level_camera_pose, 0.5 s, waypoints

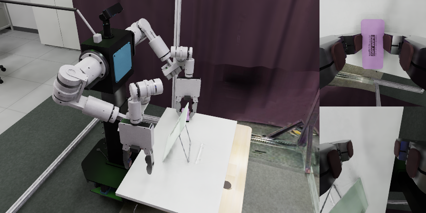R -103 1026 958, 0 100 -1, -94 1 33, 101. L 176 1105 1504, -1 100 -7, -100 -1 8, 45. Camera 1131, 0 56 83, 100 0 0
R474756490500600499406501533101 L544776626499600493400499508045

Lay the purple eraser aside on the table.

R474757490501600500406501533101 L544777626499600493400500508084
